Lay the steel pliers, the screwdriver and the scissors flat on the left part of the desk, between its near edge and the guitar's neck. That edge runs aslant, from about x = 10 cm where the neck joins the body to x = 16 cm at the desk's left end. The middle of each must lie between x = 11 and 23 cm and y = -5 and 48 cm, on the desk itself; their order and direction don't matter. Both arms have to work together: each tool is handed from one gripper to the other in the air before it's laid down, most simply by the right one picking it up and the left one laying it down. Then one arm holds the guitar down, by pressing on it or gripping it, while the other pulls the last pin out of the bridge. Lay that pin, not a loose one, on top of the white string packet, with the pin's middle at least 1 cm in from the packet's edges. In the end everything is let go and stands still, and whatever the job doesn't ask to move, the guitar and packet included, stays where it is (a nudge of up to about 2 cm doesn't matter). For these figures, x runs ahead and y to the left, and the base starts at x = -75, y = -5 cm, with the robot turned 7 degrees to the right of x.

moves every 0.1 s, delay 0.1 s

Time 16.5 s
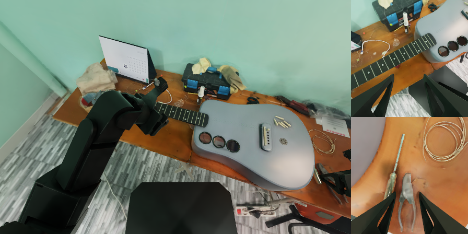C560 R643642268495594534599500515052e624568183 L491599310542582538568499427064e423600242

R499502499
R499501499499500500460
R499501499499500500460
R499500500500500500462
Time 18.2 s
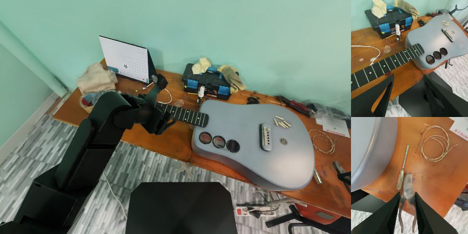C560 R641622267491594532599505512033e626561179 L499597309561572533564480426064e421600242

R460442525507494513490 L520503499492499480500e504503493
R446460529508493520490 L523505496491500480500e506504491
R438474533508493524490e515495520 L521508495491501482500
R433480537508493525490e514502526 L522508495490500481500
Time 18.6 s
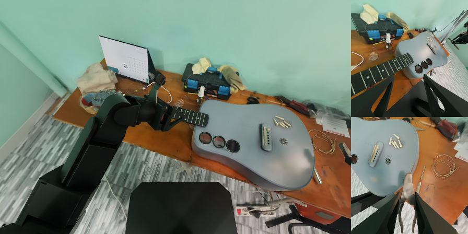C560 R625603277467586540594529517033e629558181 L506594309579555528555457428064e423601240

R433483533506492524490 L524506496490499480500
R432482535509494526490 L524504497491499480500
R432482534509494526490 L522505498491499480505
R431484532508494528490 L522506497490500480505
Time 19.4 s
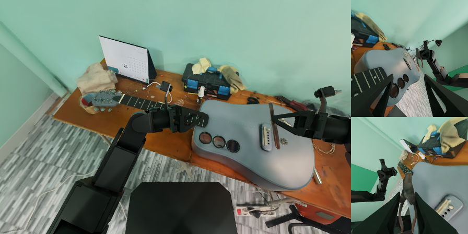C560 R572591304415529543547579539033e623581206 L524592307598507520518422439067e437606233

R442486530506496527490 L519507498492500485500
R448487528506497524490 L517507497492500487500
R461491522504498519490 L514506497493500488500
R469492518503498516490 L514506496494501490500
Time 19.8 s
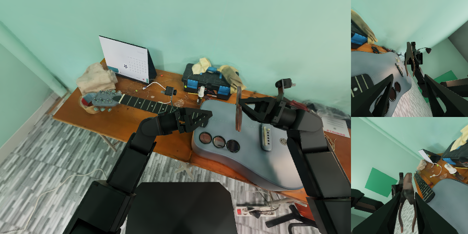C560 R548587315408494540516586548033e606597220 L529592308597488520501416445067e444608231

R486495511502499509490 L510507496495501494500
R498497505500500504490 L507506496497500498500
R504498501 L504504497
R504497500 L504503496
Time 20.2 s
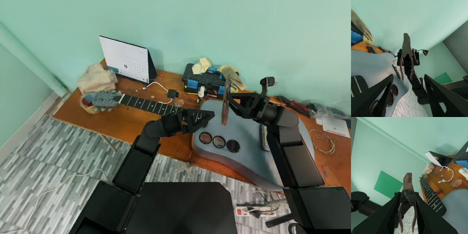C560 R541586319409484538505587549033e599601225 L531592308597483520496415448067e447609231

R504497500 L504503496
R504496500 L504503496
R503498500 L504502497
R503498500 L502501499
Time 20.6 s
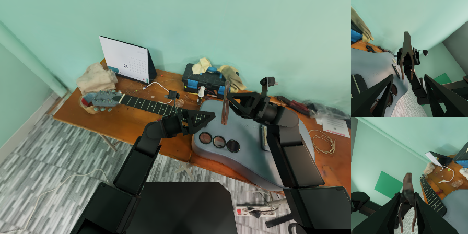C560 R542586319409483538505587549033e599601225 L531593307596483520495414449067e447609230

R502499500
R501499499
R501499499
hold
L511500502
L521499505499500500500
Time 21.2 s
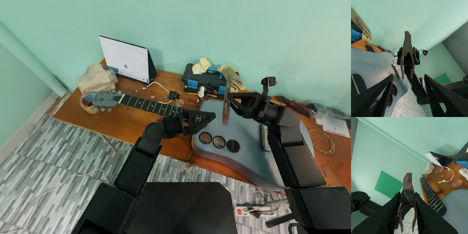C560 R542586319409483538505587550033e599601225 L532593307596482521495414449067e449609230

L525496506
L521495507500500500500
L514495509e499499519
L512494508e495498520
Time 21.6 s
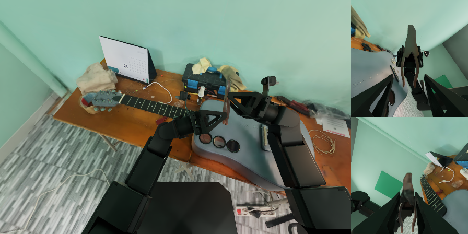C560 R542585319409483538505587550033e599601225 L541593307596482522495412452067e454609231

L509497505501502502496
L503501507
L500500505501500501460
L499498505502500501460e494499509
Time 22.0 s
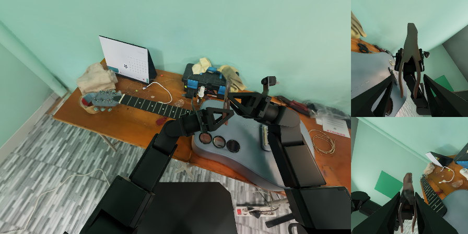C560 R542585319409483538505587550033e599601225 L545593308596482521494412453057e455609235

L498498505502500501460e493499508
L498499504501500502461
L497499504501500502461
R498501500 L497499504501500501461
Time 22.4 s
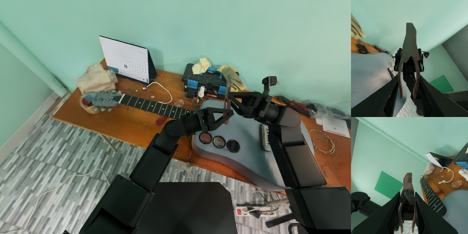C560 R543585319409483539505587550033e599601225 L546592308596482521494412452041e454609236

L497499504
L497500504
L497500504
L497500503
L498500503
L498500503
L498500503
L498500503
R500501500500500499520 L498500503
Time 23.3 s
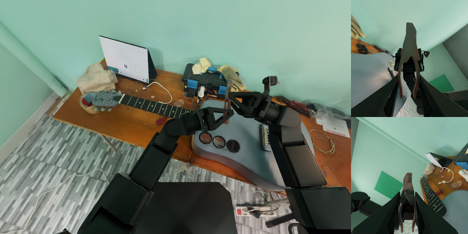C560 R543585319409483539505586550033e599601225 L546592308596483520494413452041e454609237

R500501500500500499520 L498500503
R500500500500500500518 L498500503
L499497500
L500497499
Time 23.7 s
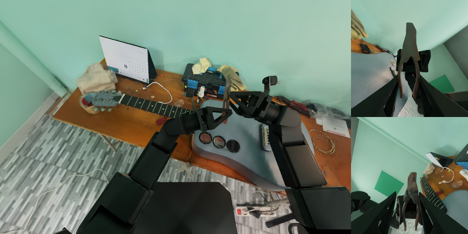C560 R542585319409483538505586550050e600601225 L545593309597484521496412452041e453609237

R501502501 L500497499
L501498499
R514503495 L483498494501501501490
R527505489 L466498489
R546512482496504491500 L444502492507504513490
R557519477492507483500 L437509493511508523490
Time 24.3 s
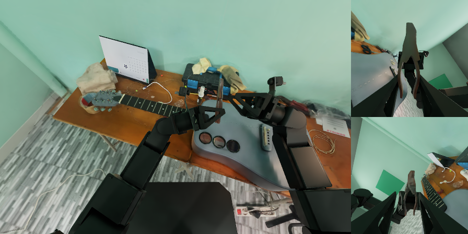C560 R548585316409483537505586551050e603598222 L537593308597486518497413451041e446607237

R557513471492507477500 L436505500515509526490
R552509472492506474500 L441498506516510526490
R549505472493506474496 L446498506516511526490
R549506473493506474500 L445502504515511526490
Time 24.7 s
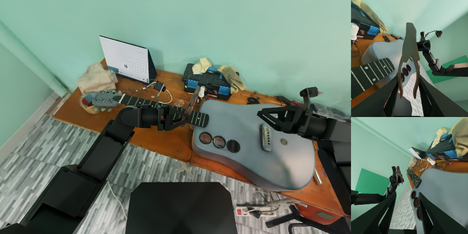C560 R570592307413517546537585537050e619585207 L512597307598520504518426435041e421599242

R548507472492506475495 L444506505515510527490
R549507473492506474500 L444506506515510527490
R549507473492506474500 L445505504514511527490
R548506473491506475500 L444505505514510527490
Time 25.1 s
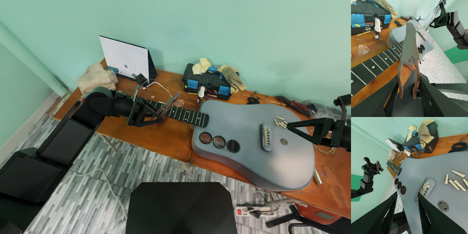C560 R590596296431553550568570522045e629569195 L489600309583555497530450419041e403586249

R548507473491506475495 L445506504514510527490e459451512
R548507473492506475495 L445507504513511527490e461448511
R548506474492506475495 L441513504513512529490
R548506474491506475500 L444519506513510527490
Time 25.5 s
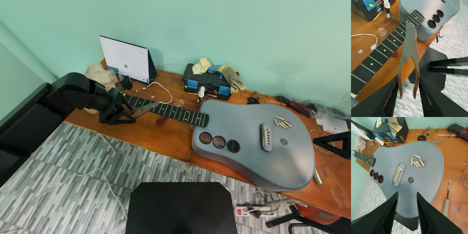C560 R611601286460579546591542506041e633556185 L465603312555583501529481406041e389569253

R547512475491506476500 L461542504507506519490
R546518475492506476500 L474559506504503512490e503505499
R535535479493505483500 L487567502498500505490e510516500
R525549484494504489500 L500567495495499501490
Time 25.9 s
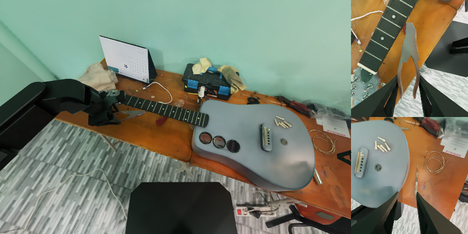C560 R630606277495592539600507495039e633550181 L450618316533594511521504402041e386565253

R512557488494503496500e495519506 L505554497496498499490
R503552494497502501500e492525507 L504542496496499499490
R501540500 L499531499
R502534498 L501526498
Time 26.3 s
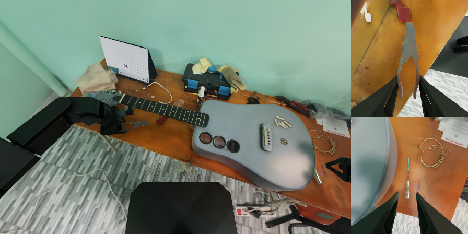C560 R634625273503594535600500493039e632555182 L451636317533594509522502402041e391572253

R501526499 L502520498
R500522500 L502518496
R500513500 L502512496
R500507500 L503509495
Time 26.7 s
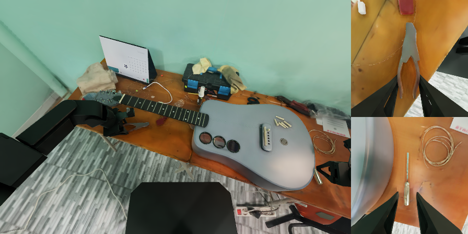C560 R635633273503594534600500492039e631558184 L450641318533594509522501403041e393574254

R500503501 L503507495
R500503501 L503507495
R500503501 L503507495
R499502501 L503507495
R499502501 L503505496
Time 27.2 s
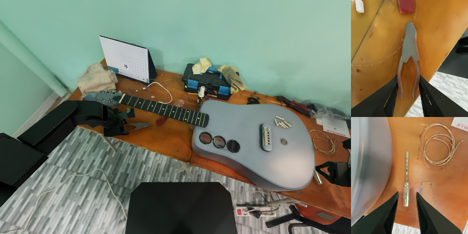C560 R635634273503594534600500492039e631559184 L451642317533594509522501403041e394575254

L501503497
hold
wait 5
R501508502 L500501499500500500518
R501516505 L500501499500500500518
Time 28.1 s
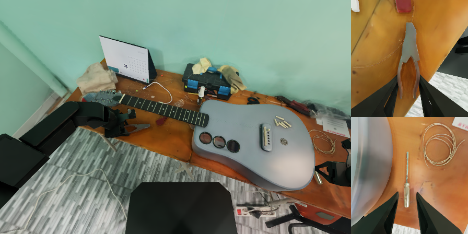C560 R635635273503594534600500492039e630560185 L451642317533594508522500403041e394575254

R501518504 L500501499500500500516
R501515501
R501511500 L500494499
R500509500 L500488499
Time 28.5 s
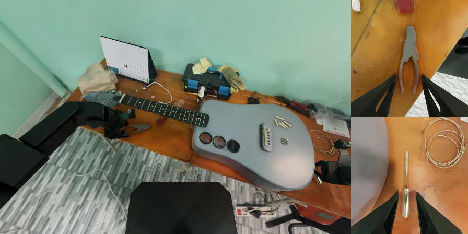C560 R635641275503594534600500492039e630563187 L451642317533594508523500403056e394575254

R500506500 L499481500
R500505499 L498475504
R501502499 L495479505
R501502499 L493485507
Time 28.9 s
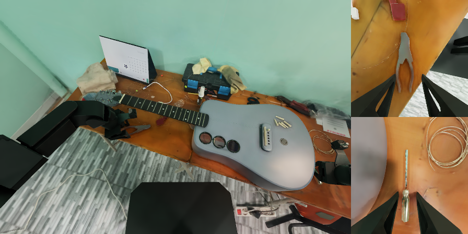C560 R635642275503594534600500492039e630564188 L453638314534594505521498402056e393575253

R501502499499500500460 L494489508
R501502499499500500460 L494490508
R500500498500500500475 L494491508
R500500498500500500486 L494491507
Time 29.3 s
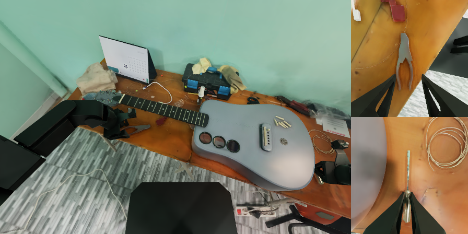C560 R635642275503594535600500492014e630564188 L453638314534594505521498402056e393574253

R500500497499500500486 L494491507
R500500497499500500486 L495493507
R499500498 L498495506
R499500498 L499496504
